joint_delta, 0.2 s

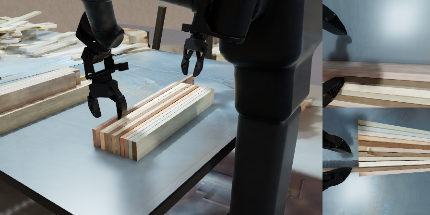R joints -23 -62 28 -111 5 27 83, 405 -275 97, -2 37 -93, 100 6 0, 36. L joints 70 160 39 -89 68 39 -39, 445 169 33, -16 0 -99, -98 -8 16, 94. Camera -306 910 533, 54 -74 -39, -81 -59 0

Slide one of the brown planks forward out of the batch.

R493508505511504496502499 L507519513513512509502500
